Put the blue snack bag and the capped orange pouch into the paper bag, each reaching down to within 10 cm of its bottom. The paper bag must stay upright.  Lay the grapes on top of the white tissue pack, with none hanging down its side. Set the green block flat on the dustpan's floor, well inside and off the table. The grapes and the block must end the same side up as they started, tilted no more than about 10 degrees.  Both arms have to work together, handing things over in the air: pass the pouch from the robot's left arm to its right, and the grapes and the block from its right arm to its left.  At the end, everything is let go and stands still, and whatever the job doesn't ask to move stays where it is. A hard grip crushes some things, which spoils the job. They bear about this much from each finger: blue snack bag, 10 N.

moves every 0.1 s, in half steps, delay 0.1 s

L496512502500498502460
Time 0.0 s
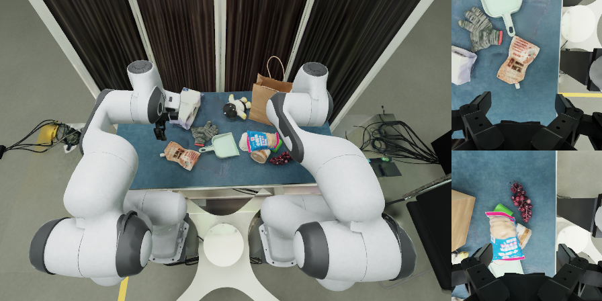C563 R565713382501600501500501400085e565628263 L443712381500600499499499400085e439629263

L494524504500498502460
L486552507500494506460
L475580511500490510467
L474584509497490512476
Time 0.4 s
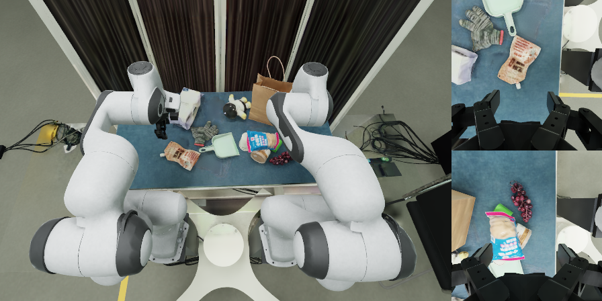C563 R565713382501600501500501400085e565628263 L442715382500600500500500400059e440629264

L472594509495490514485
L471596511497490514495
L471596513497488514500
L469600513497488514500
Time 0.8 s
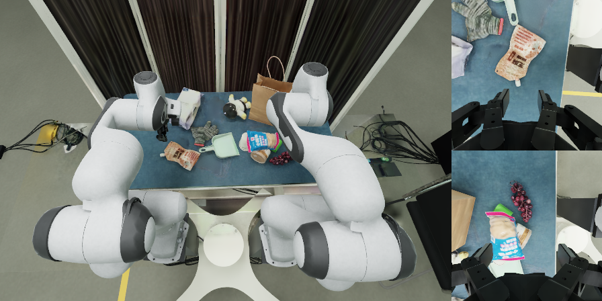C563 R565713382501600501500501400085e565628263 L439727383495600499505500400040e441626270

L467604512497488514500
L469602513497488514500
L469604513497488514500
L471606513497488514500
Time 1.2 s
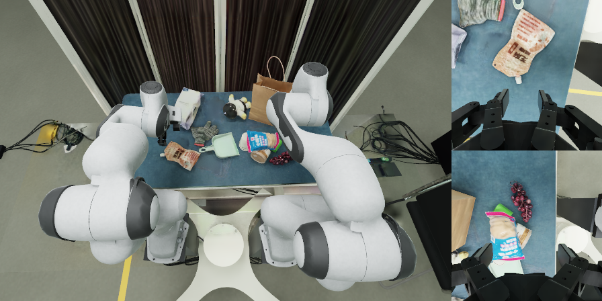C563 R565713382501600501500501400085e565628263 L434740385490599499511500401040e443623280

L471604513497490514500
L473604513495490514500
L475600513495490512500
L479592513496490510500
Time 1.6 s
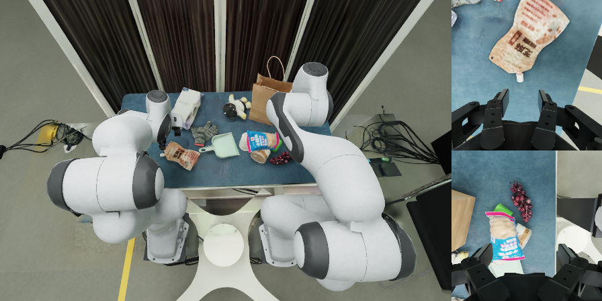C563 R565713382501600501500501400085e565628263 L430753386483598498516500401040e443621294

L483578511498490508500
L487566513498492506500
L491554516498494504500
L493544516500494504500
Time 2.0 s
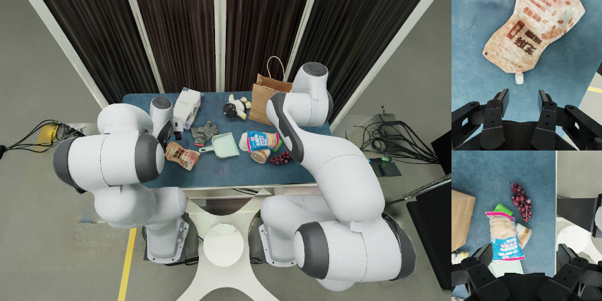C563 R565713382501600501500501400085e565628263 L427763387479598496520500402040e442620306

L495538514
L495534512
L496532510500496502500
L496530510
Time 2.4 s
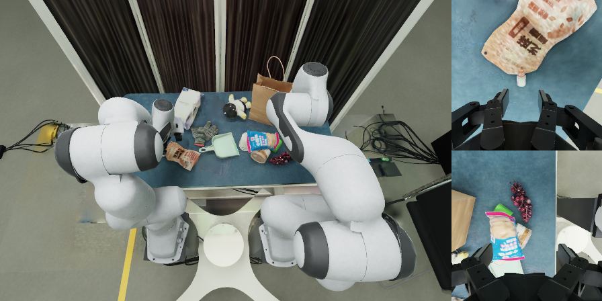C563 R565713382501600501500501400085e565628263 L426767388477597495521500402040e440621313

L496530510498496502500
L498526508
L500520508
L502516508
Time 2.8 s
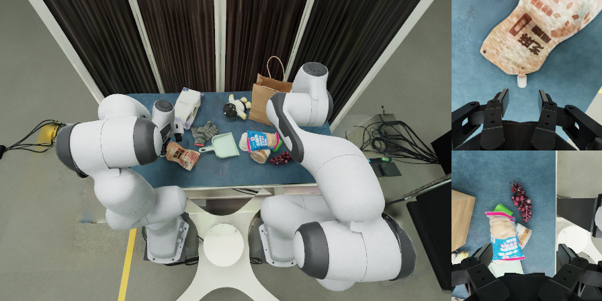C563 R565713382501600501500501400085e565628263 L425770388476597494523500403040e439622316

L502512506
L502512506
L502510504
L502510504
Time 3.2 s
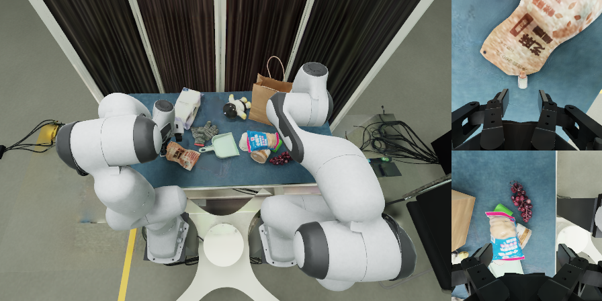C563 R565713382501600501500501400085e565628263 L425770389476597494523500403040e439622317

L502508504
L500504502
hold
hold
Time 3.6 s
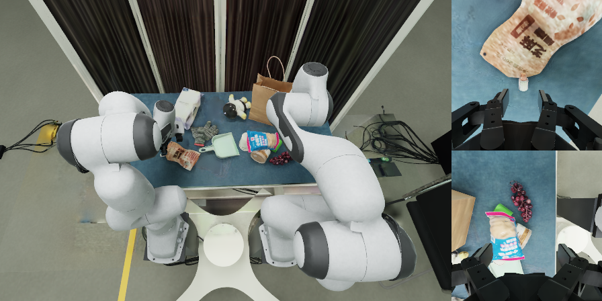C563 R565713382501600501500501400085e565628263 L425772389476597494523499403040e438622319

hold
hold
L498508500
L494518498
L486544497502500502500
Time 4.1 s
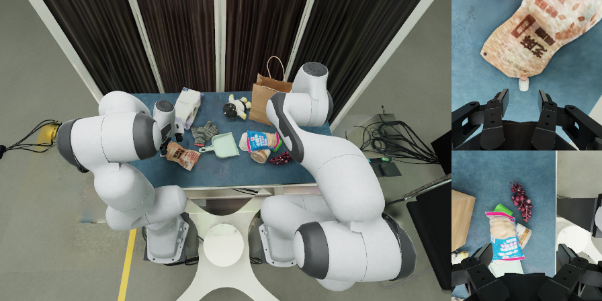C563 R565713382501600501500501400085e565628263 L425772389476597494523500403040e438623320

L480566495
L480574495
L480572495
L484558501
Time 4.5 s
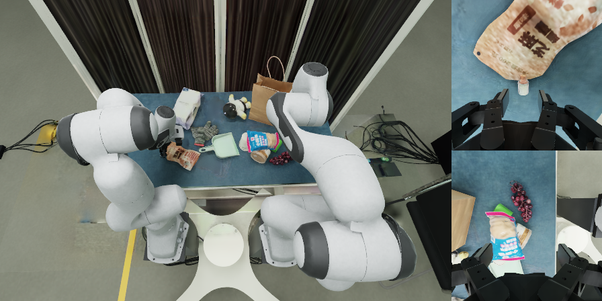C563 R565713382501600501500501400085e565628263 L423779388475597496522502402040e435625326

L486542503
L490524506
L492512506
L494504506
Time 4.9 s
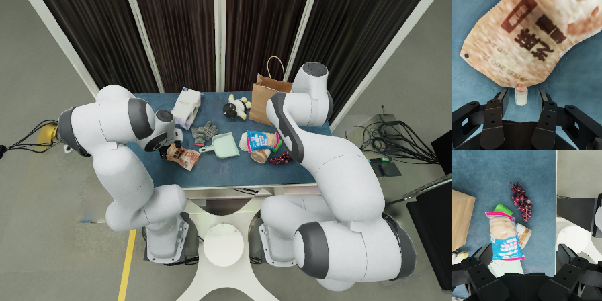C563 R565713382501600501500501400085e565628263 L422785388476597495523500403040e431628334

L494502504
L494500502502500500460
L494500502500500500460
L494502500500500500463
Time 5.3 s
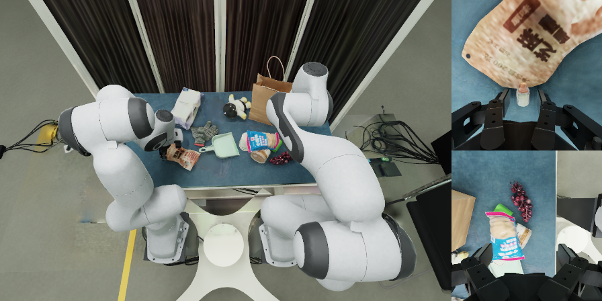C563 R565713382501600501500501400085e565628263 L422785389476597495523501403033e431628334

L498502500500500500472
L502500500500502500481
L502500500500502500484
L502500500500502500484
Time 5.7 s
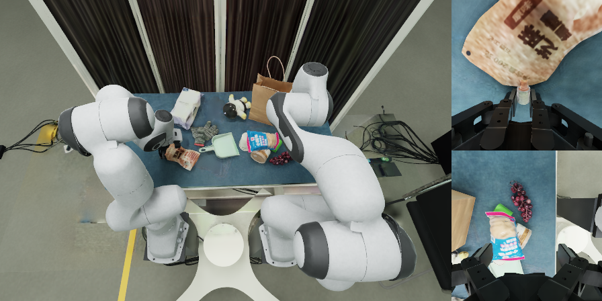C563 R565713382501600501500501400085e565628263 L421785389476597495523501403017e431628334

L502500500500502500484
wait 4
R498498502 L494496492
R496496504 L489492483
R488492509496500500460 L483464475
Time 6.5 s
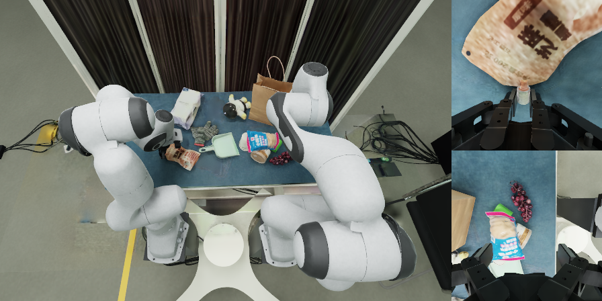C563 R565713383501600501500501400085e565628264 L421785389475597495523501403017e431628334

R479488515494502500460 L477438469
R469484521490502500460 L491412474502502502490
R461482522486502499460 L505392480508504504490
R461484520486502499468 L513396485508506508490
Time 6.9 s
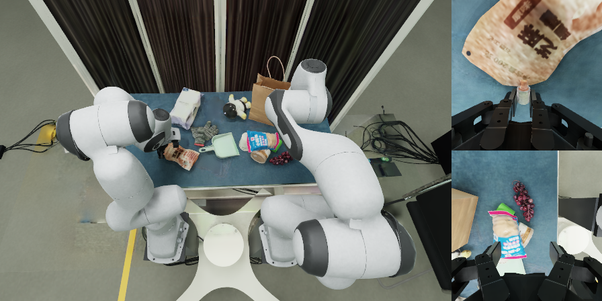C563 R564711384501600501500501400060e565627265 L420781388477597496522501402017e433626329

R461484522484504499477 L533400490510510510490
R461484524484504499486 L548408494511512513490
R459482524484504499495 L560414499513514513490
R465486520486504499500 L548430494510510510490
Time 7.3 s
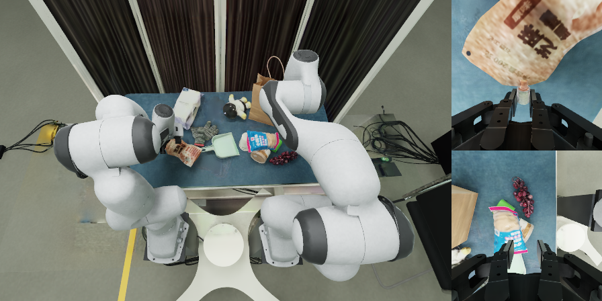C563 R559708388503600496499496400032e564625271 L426769390475597504516508402017e439622315

R463486520484504499500 L546432496512510511490
R463484520484504499500 L546430498512508511490
R459482522484504501500 L552426503513510511490
R465484520486504501500 L542436498512506511490
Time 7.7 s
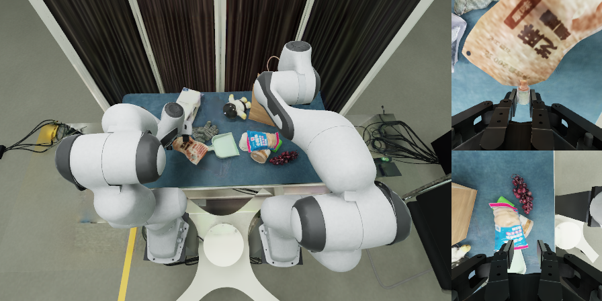C563 R555706391504600492499492400032e564623277 L435760394472595513507515401017e443620305

R463484520486504501500 L544432500513506511490
R463484520484506499500 L546432500513506513490
R459482522484506499500 L552426503515508513490
R463486518486504499500 L540438500513506511490
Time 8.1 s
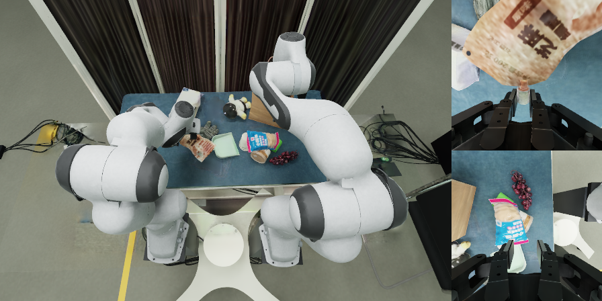C563 R551703394504599488497488401032e563622284 L444752397471593522499522403017e445620297

R463484520486504499500 L542434504513506511490
R461484520484504499500 L542430508513506511490
R459480524484504499500 L549426512515506513490
R463484520486504499500 L540436510513504511490
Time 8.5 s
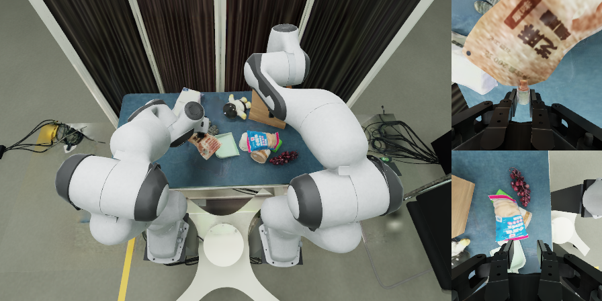C563 R547701397504598483496483401032e563621290 L453745399470590531490529405017e447621290

R463484522486504499500 L542434510515506511490
R461482522484504499500 L544432510517506511490
R457480524484504499500 L547426512519508513490
R451476530482504499500 L553420513523512515490
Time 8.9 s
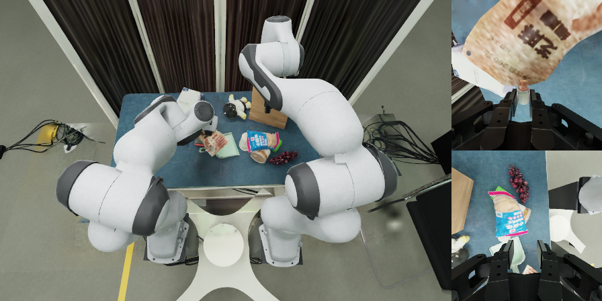C563 R543698400505598479496479402032e562620296 L462737403470587540483536408017e448622285

R448476534482506499500 L553418513527514515490
R452478532482506499500 L544426508527512515490
R450476534480506499500 L542426506531514516490e509520436
R446474535480506499500 L546424506537518516490e513524433
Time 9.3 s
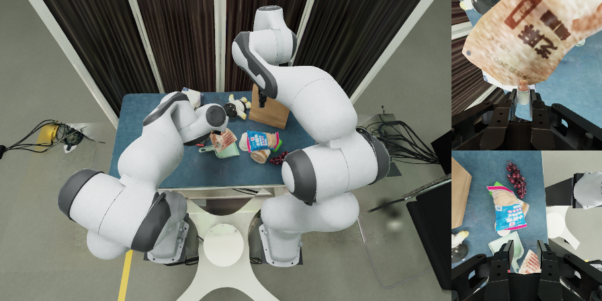C563 R537694404505596473494474404032e561621305 L472727405471580552472545415017e449624279

R454478530482504499500 L534438504531514512490
R450476534482504499500 L538436504533516512490
R448472536480504497500 L542432504537520512490
R456478530484504497500 L526444503532514510490
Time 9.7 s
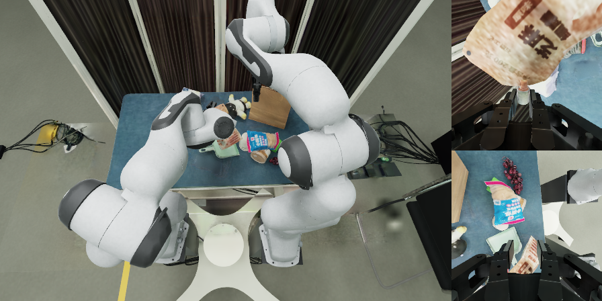C563 R531691408506594467493468406032e560622315 L481719407475570567460555427017e450626273

R452476534484504497500 L528440503536516510490
R450474536482506497500 L528436505537518512490
R459478528484504497500 L516448505531512512490
R458478532484504499500 L514448503533510512490
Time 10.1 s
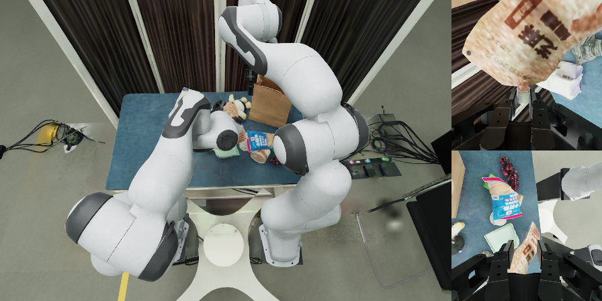C563 R526687412507592462491462408032e558625324 L490711407483558579450564442017e454629267

R460480530484504499500 L512448505532510510490
R461480528486504499500 L514448507532510510490e565552445
R465484524486504499500 L508452508528506509490
R469488519488504499500 L504458508526504509490
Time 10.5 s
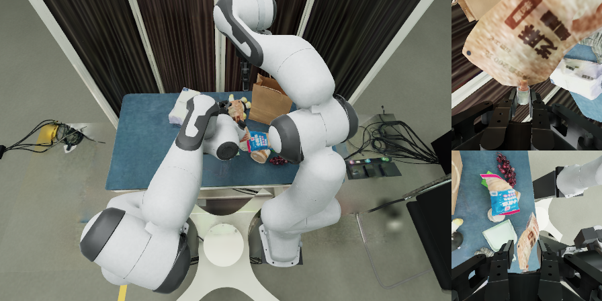C563 R521685415507590457490458410032e556628333 L495706407489548587443569455017e461633261

R475490515490504500500 L502462510522504507490
R479492511492504500500 L500468510520502507490
R482492507492502500500 L495470512518500507490
R482492505492502500500 L496472510518498507490
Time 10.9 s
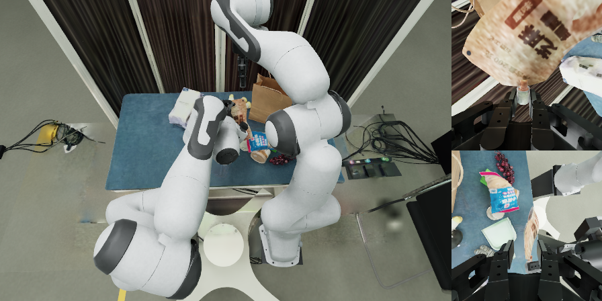C563 R519683418507589455490456411032e555631338 L499702407493541591440571463017e466638257

R482492503492502500500 L496472510518500507490
R482494503494502500500 L498474510518500507490
R486496503494502500500 L491478512514498507490e543536482
R488498501494502500500 L485482511512494505490e531526487
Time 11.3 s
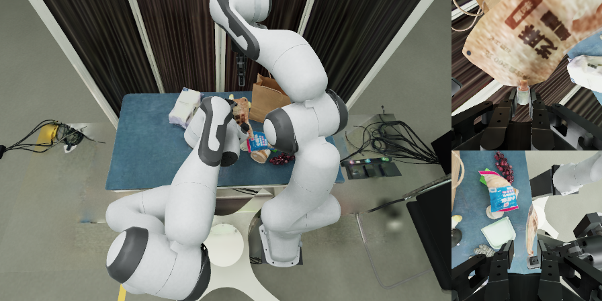C563 R518683418507589454490455411032e554632340 L501700407496537593438572469017e471641255

R490498500494502498500 L483486511510494504490
R490498498494502498500 L484490509508494502490
R490500498 L484490509508494504490
R492500498 L483490511508492504490
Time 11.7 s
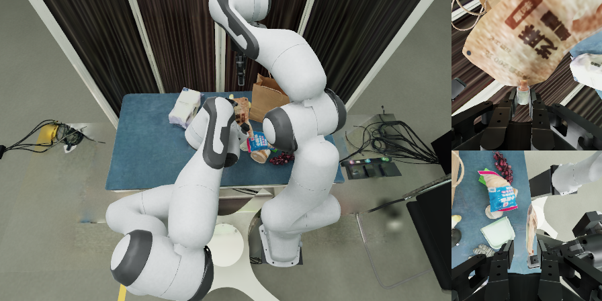C563 R517682418507588453489454412032e554633341 L501699407496535593437572470017e473643254

R494500500 L486492509506494504490
L490494508506494502490
L494496504
L498496502
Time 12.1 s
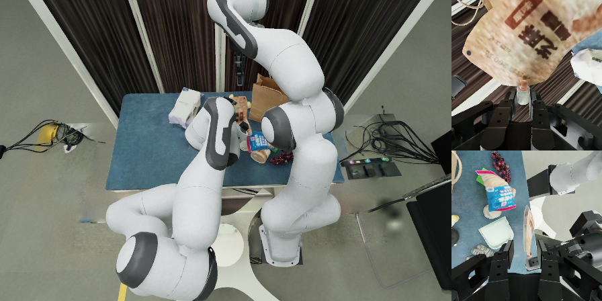C563 R516682418507587452488452413032e553634343 L499699408493533594437572470017e475644254

hold
hold
hold
hold
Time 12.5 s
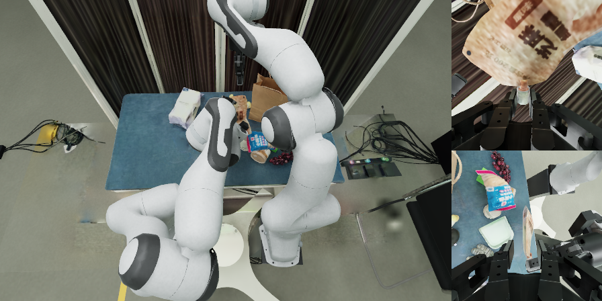C563 R516682419507587452488452413032e553634343 L499698409492532595437572471017e476645254

L502504498
L502504498
L502504498
L500504498
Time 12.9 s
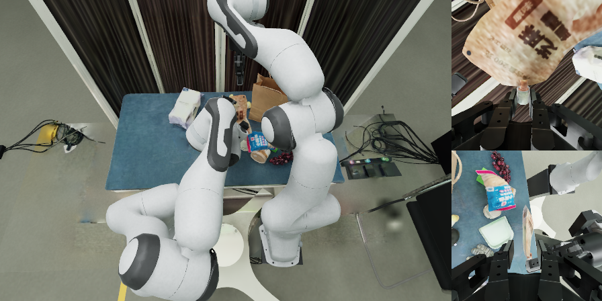C563 R516682419507587452488452413032e553634343 L499698409492531595437572471017e475645254

L500504498
L498504498
L498504500
L496504500
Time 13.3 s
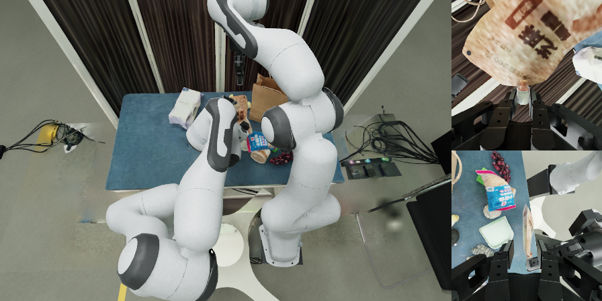C563 R516682419507587452488452413032e553634343 L499698409492532595438572471017e475645254

L496502500
L496500500
hold
hold
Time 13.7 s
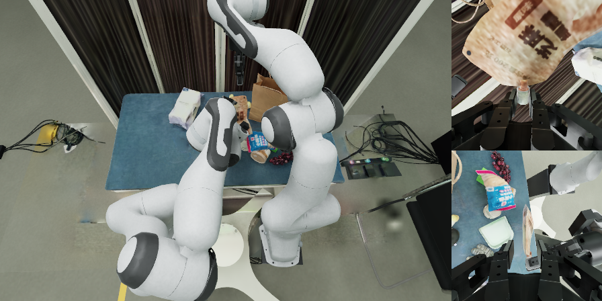C563 R516682419507587452488452413032e553634343 L499698409492532594437572470017e475645254

hold
hold
hold
hold
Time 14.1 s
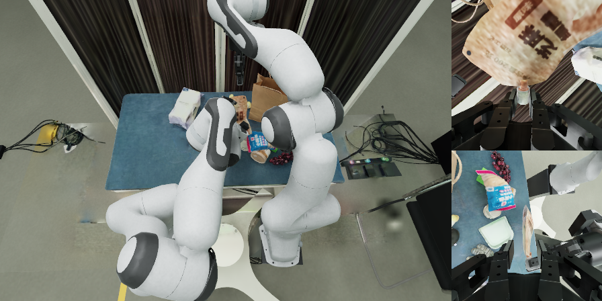C563 R516682419507587451488452413032e553634343 L499698409492532594437572470017e475644254

hold
hold
hold
hold
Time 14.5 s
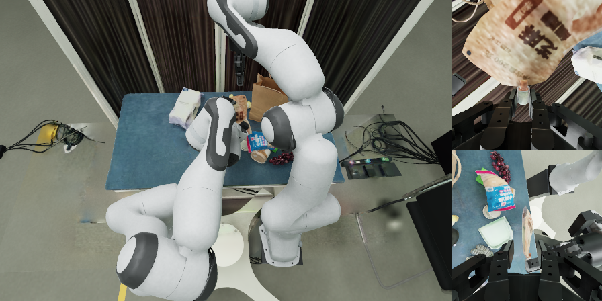C563 R516682418507587451488452413032e553634343 L499698409492532594437572470017e475644254

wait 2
R502508498
R502514494
R505532482502502502500
R507546476
R507542478
R509540474
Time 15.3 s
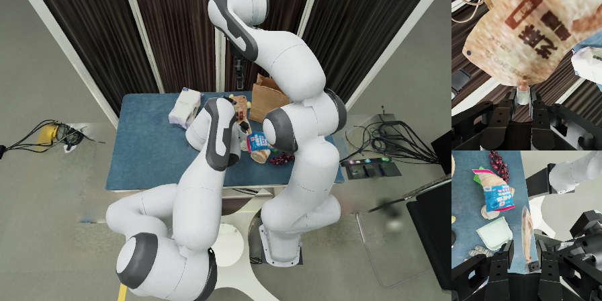C563 R517686416507587451488452413032e554632340 L499698409492532594437572470017e475644254

R507534478
R507532480506498504500
R507528484506498504500
R507524486506498504500
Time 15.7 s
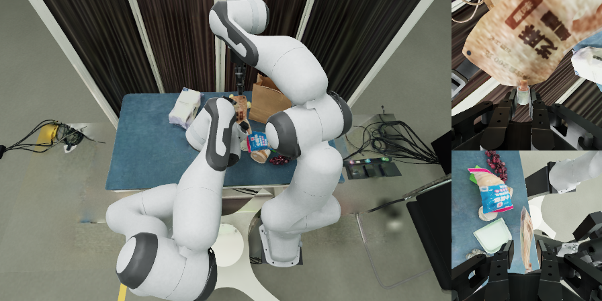C563 R517691413506587451487452413032e555630336 L499698409492532594437572470017e475644254

R507520488
R504520492
R504514496
R502514498
